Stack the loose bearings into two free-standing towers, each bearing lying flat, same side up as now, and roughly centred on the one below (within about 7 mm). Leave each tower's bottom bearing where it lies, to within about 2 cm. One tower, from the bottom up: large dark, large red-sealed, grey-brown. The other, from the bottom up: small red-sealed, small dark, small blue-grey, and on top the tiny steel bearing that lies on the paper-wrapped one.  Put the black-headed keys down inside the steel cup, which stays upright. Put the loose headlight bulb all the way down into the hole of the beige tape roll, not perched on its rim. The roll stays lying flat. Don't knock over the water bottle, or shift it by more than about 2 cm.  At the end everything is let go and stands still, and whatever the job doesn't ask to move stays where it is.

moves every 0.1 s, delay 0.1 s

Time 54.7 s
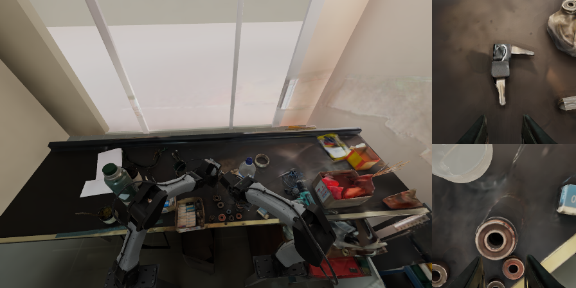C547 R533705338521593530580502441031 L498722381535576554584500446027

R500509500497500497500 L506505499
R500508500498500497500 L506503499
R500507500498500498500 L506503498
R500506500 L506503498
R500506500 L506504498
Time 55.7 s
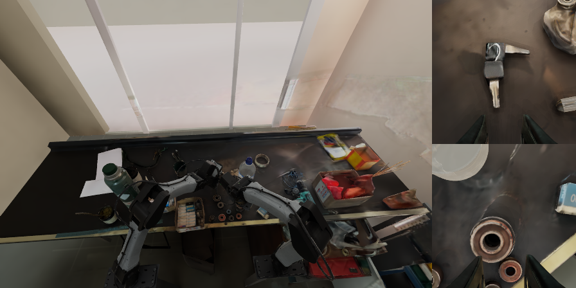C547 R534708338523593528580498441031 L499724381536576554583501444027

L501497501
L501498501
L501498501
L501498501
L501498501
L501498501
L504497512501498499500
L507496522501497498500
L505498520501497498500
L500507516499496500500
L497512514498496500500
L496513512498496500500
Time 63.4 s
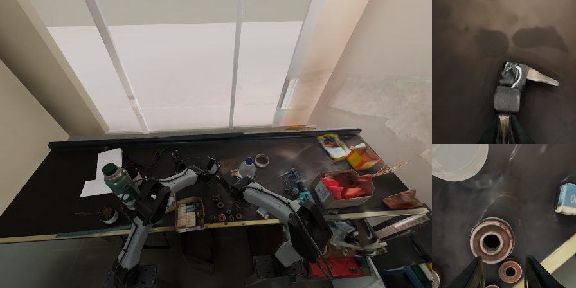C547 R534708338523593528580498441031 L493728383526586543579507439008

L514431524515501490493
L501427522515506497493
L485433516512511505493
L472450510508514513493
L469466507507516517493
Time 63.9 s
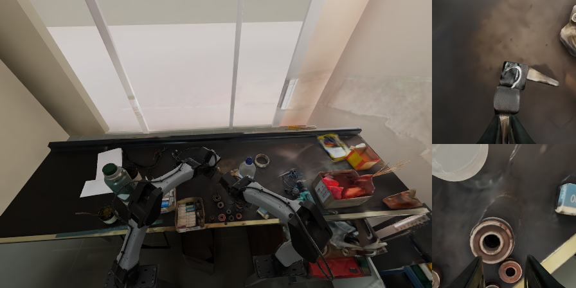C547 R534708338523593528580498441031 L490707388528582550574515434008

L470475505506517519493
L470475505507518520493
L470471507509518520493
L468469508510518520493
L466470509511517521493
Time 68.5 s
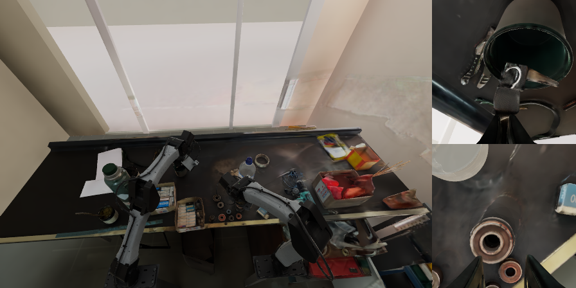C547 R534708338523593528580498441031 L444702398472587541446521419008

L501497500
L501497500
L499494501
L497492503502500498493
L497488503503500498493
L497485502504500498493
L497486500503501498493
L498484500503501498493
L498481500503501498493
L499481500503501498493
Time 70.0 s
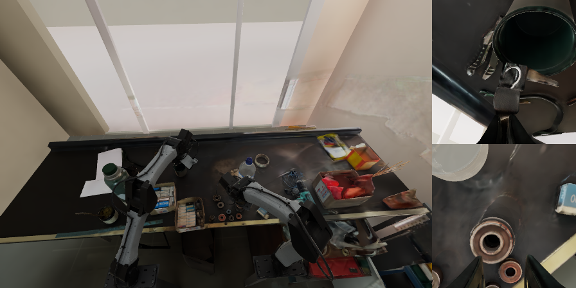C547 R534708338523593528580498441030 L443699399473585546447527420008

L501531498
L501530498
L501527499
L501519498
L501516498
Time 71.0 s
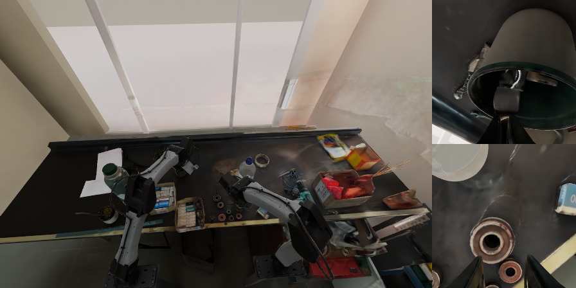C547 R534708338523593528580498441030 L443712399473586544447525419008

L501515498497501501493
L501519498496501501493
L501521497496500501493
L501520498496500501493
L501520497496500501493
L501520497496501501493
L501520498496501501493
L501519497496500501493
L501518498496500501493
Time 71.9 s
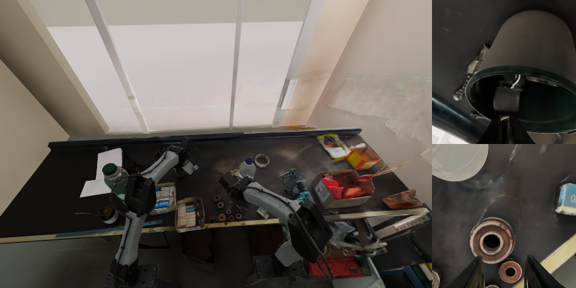C547 R534708338523593528580498441030 L443713399473586544447525419008

L501518498496500501493
L501517498496500501493
L501512499497500501493
L501504500
L502497501
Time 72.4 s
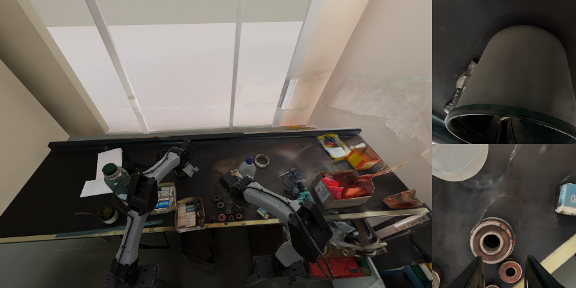C547 R534708338523593528580498441030 L443719398472587540446520418008

L502494502
L502495502
L501496502
L501498501
hold
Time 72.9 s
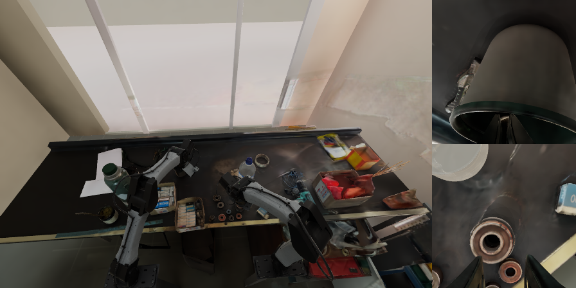C547 R534708338523593528580498441030 L443718398472587541446521418008

hold
hold
R489498498500502502526 L500500500500500500514
R478496496499504504526
R466498491497507506512 L501496501501500500505
R457499489496509509500 L501493502502500499495
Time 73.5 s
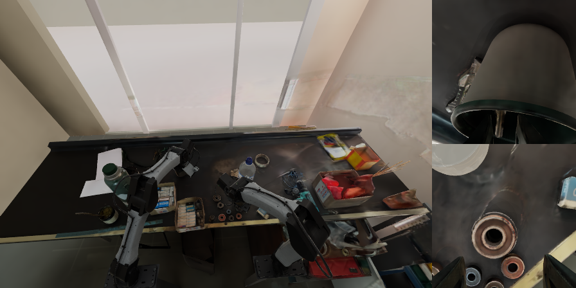C547 R530708336523594526579498439056 L443717398472587541446521418018

R466500491497508509500 L501492503
R466503489495511510500 L501488503
R462505487494512510500 L502482503503500499500
R460506487493511510500 L501483503503500499500
R464509488493511510500 L500483501
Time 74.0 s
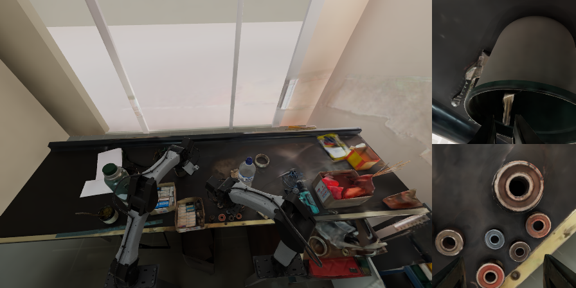C547 R516712331517597518573499431056 L443715399473587542446523419016

R470510490493511510500 L500480501
R472510492494510509500 L500479502
R476507494495508508500 L500482502
R481506497497505507500 L500485500501500500514
R486506499498503505500 L500487499501500500514
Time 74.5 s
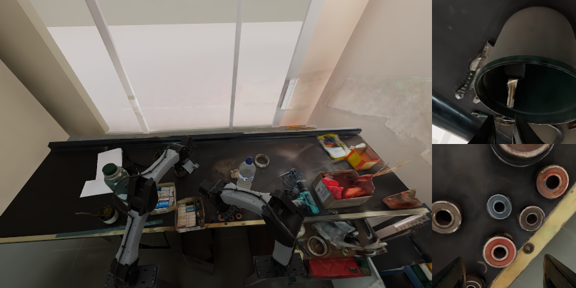C547 R510717327513599508565498424056 L443710399473587542446522419022

R490507498498502503500 L499489500501500500508
R493509497498501502500 L498492499
R494509497 L499491499500500500500
R496510495497501501500 L499491499
R499512493496500500500 L500491500
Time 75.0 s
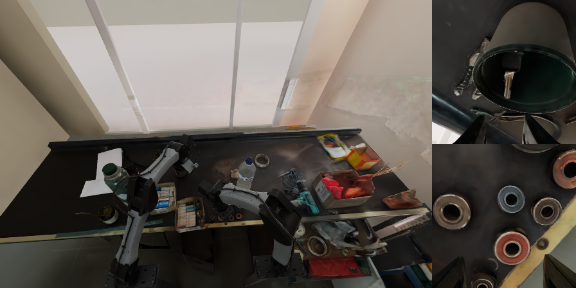C547 R508719328510599508563500423056 L443708399472587541446522418029

R499511493497500500500 L500495499500500500500
R499508494 L500495499
R499505494 L500496501
R498504495 L500498501
R498504495
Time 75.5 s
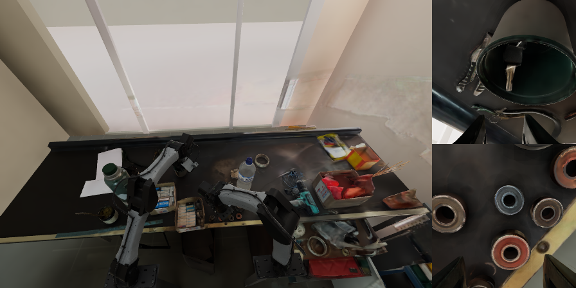C547 R508721327510599507563499423056 L443707399472587541446522418029

R499503496
R499502497
R499501498
hold
hold
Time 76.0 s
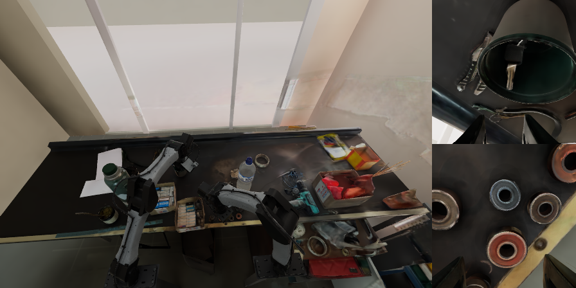C547 R507721326510599506563498423056 L443707399472587541446522418029

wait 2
R500507499
R499513498
R500515496
R500511497
R500505498
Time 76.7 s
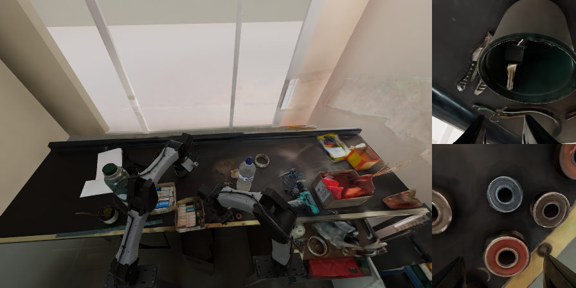C547 R507726325510599506563498423056 L443707399473587541446522418029

hold
hold
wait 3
R500503500
R500506501
R501508500
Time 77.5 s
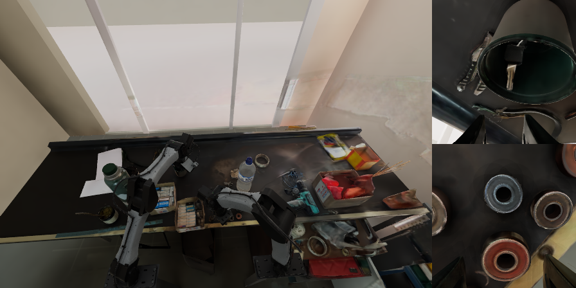C547 R507727325510599506563499423056 L443707399472587541446522418029

R501507500
R501506499
R501506500
R501506500
R501505500
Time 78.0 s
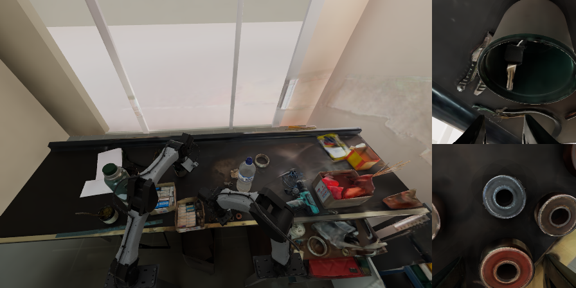C547 R507730325510599506563498423056 L443707399472587541446522418029

R501503500
hold
hold
hold
R501500500499500499469
R501500500499500499469
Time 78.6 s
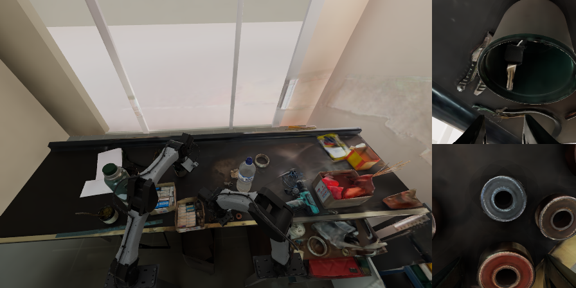C547 R507731325510599506563498423040 L443707399472587541446522418029

R500500500500500500485
R499499501500500500489
R500499500500500500489
R500499501500500500489
R497495503501500502490
R494490506503500503490
R492481507503500504490
R491472508504500505490
R490464510505499506490
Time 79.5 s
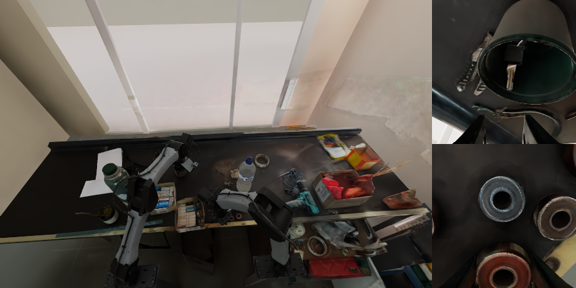C547 R507730325511599505563497423037 L443707399472587541446522418029

R490458512505498506490
R490455519505494505490
R490456524504490505490
R490459534503484504490
R490463541502479502490
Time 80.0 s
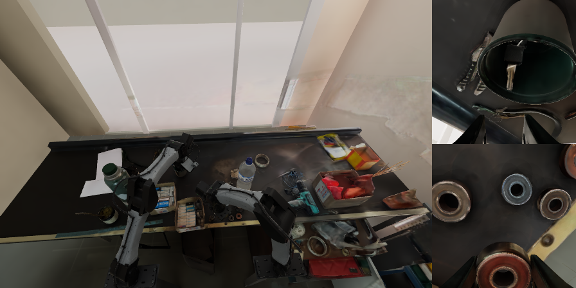C547 R505718330510599506568498427037 L443707399472587541446522418029

R488473547502476502490
R488484544502475501490
R492490534501479500490
R492493528502482500490
R492496525502485501490
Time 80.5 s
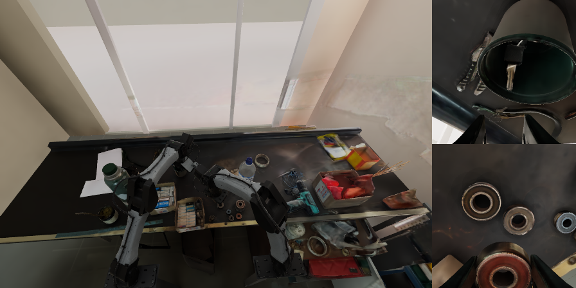C547 R500713344507599508584498446037 L443707399472587541446522418029

R495497520502489501490
R498500515501493501490
R498501510501496501490
R497502509502497502490
R497502509502498502490
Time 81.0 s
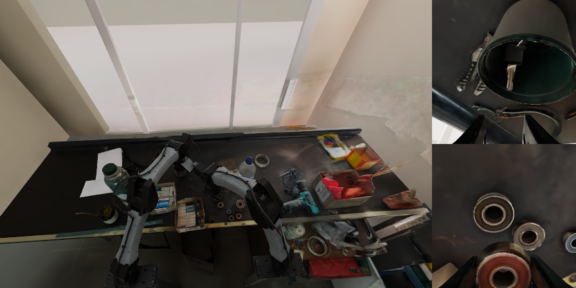C547 R499716347508599508589496454037 L443707399472587541446522418029

R499503507
R501506505
R501507505
R503506503
R504504502
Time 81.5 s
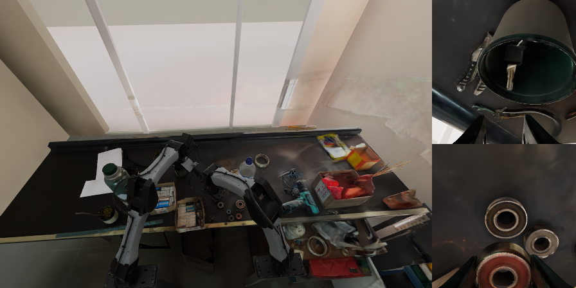C547 R498718348507599509589498455037 L443707399472587541446522418029

R504502502
R504501502
R503501503
R503500502
R501499501
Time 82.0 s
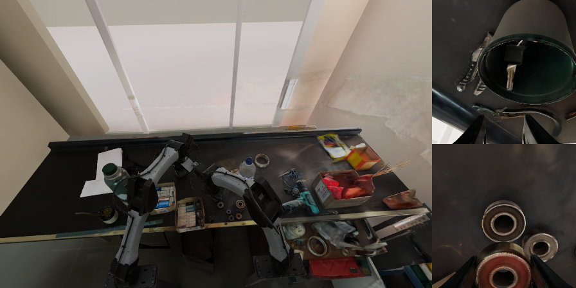C547 R499719349507599509589498455037 L443707399472587541446522418029

hold
hold
hold
R502505504
R503510507
R504510506
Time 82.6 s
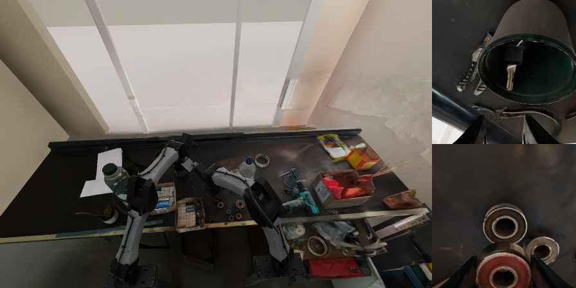C547 R499719350506599510589499455037 L443707399472587541446522418029

R504513503
R503514502
R502513501
R503512501
R502509501
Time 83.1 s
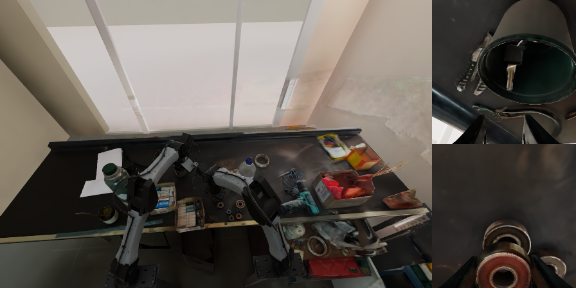C547 R500724352506599510589499455037 L443707399472587541446522418029

R502509501
R501510500
R501509500
R501508499
R501507500
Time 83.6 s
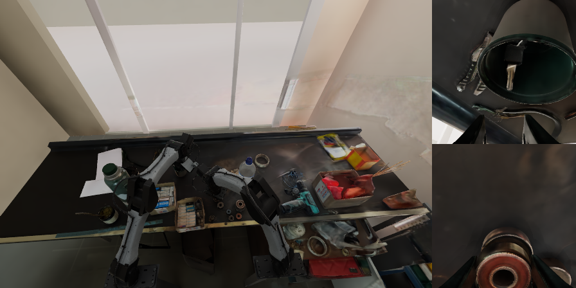C547 R500726352506599510589499455037 L443707399472587541446522418029

R501505499
R501504499
R501504499
R501503500
R501503500
R501502500
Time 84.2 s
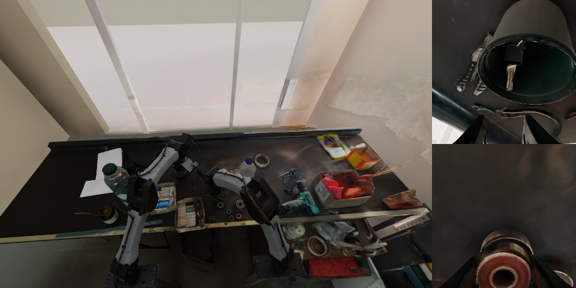C547 R500727352506599509589499455037 L443707399472587541446522418029

hold
hold
hold
R500500500499500499514
hold
R497493503502500501505
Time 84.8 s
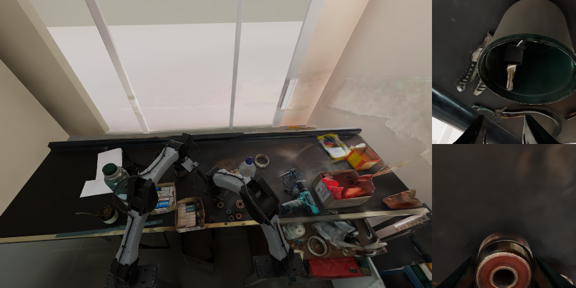C547 R501728352507599508589498455049 L443707399472587541446522418029

R494485507504500503500
R493475508505500504500
R493466508505500504500
R493459507506500505500
R494454505507500505500
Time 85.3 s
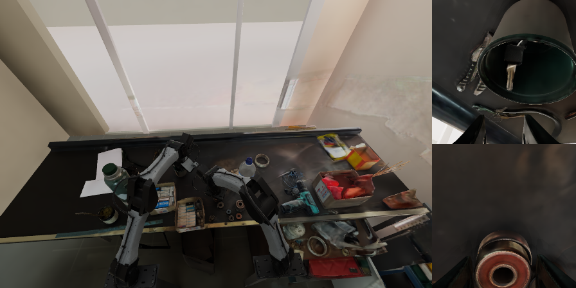C547 R500726352507599508589497455046 L443707399472587541446522418029

R501454495507500505493
R506457486508500505493
R513463474508499504500
R519471466507500502500
R512479475506500501500
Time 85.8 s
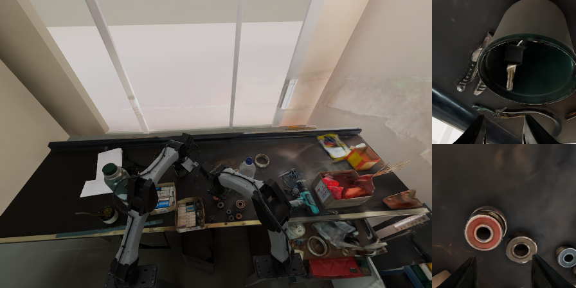C547 R506714345504599512590502456039 L443707399472587541446522418029

R511486475506501500500
R515492471506501499500
R516494469505501499500
R516495470505502499500
R516499472505502499500
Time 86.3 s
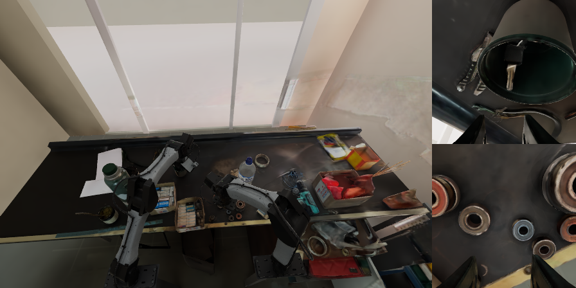C547 R513713333505599515590501456039 L443707399472587541446522418029

R516502472505502499500
R511499480505502499500
R508500486505502500500
R506502489504502500500
R505500492504502500500
